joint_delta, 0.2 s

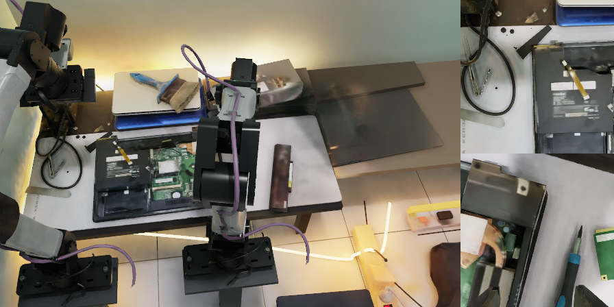R joints -13 78 49 -40 -14 -27, 299 -208 110, 41 15 -90, 29 -96 -2, 37. L joints -16 76 91 -80 -7 -14, 273 121 297, 45 0 -89, -1 -100 -1, 90. Camera -380 -131 952, 58 -8 -81, -12 -99 0

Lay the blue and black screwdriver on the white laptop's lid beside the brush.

R460447458491520511499
